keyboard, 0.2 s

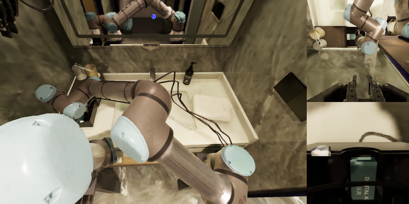R -446 727 440, -2 97 25, -100 0 -6, 64. L -433 200 413, -37 93 -2, 5 0 -100, 24. Camera 751, 2 80 60, 100 -2 0

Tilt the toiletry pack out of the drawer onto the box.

R> r2 s1 x40
